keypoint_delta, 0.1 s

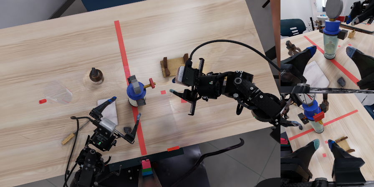R 104 637 162, -69 71 18, 23 -2 97, 24. L -40 681 104, 56 5 83, 83 -1 -56, 89. Camera 779, 1 98 21, 100 -1 0

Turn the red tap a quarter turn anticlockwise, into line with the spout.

R462446524548534499538535467 L500500500497500502504500497
